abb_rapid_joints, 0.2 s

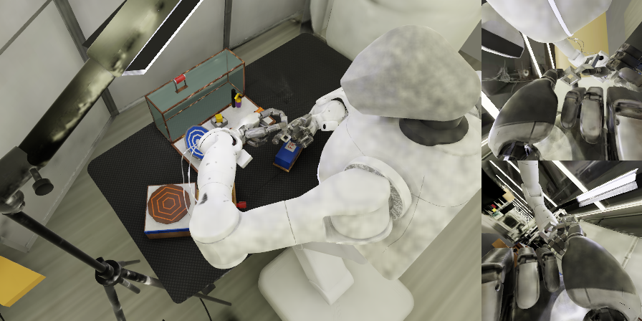R joints 63 -42 -10 93 9 30 -1, 320 51 189, -29 75 59, -16 -65 74, 66, tips -50 -59 202, -46 -135 202, -18 -77 99, 1 -78 93, 19 -85 82. L joints 69 -56 2 92 -43 41 26, 337 65 250, -70 -71 8, 60 -65 -46, 30, tips -47 79 196, -46 118 198, -21 74 101, -1 77 95, 18 83 84. Camera -48 557 1043, 40 -33 -86, -64 -76 0
T_ROB_R: MoveAbsJ [63.1,-42.4,-10.0,92.9,9.4,30.0,-1.1], vmax, fine, tool0;
T_ROB_R: g_MoveTo 65.5;
T_ROB_R: Set_thumb [-49.6,-59.5,202.3];
T_ROB_R: Set_index [-45.7,-135.4,202.0];
T_ROB_R: Set_middle [-18.4,-76.9,99.4];
T_ROB_R: Set_ring [1.3,-78.3,93.1];
T_ROB_R: Set_little [19.0,-84.8,81.8];
T_ROB_L: MoveAbsJ [69.2,-55.9,1.8,91.7,-42.8,41.3,26.2], vmax, fine, tool0;
T_ROB_L: g_MoveTo 30.3;
T_ROB_L: Set_thumb [-47.2,78.5,196.4];
T_ROB_L: Set_index [-46.3,118.0,198.0];
T_ROB_L: Set_middle [-20.9,74.0,101.2];
T_ROB_L: Set_ring [-1.0,76.6,94.7];
T_ROB_L: Set_little [17.5,83.0,83.5];

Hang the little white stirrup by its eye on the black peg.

T_ROB_R: MoveAbsJ [60.5,-40.8,-8.5,91.3,14.0,31.8,-1.2], vmax, fine, tool0;
T_ROB_R: g_MoveTo 68.0;
T_ROB_R: Set_thumb [-49.5,-59.6,202.3];
T_ROB_R: Set_index [-45.6,-135.3,202.0];
T_ROB_L: g_MoveTo 0.0;
T_ROB_L: Set_thumb [-47.3,78.4,196.5];
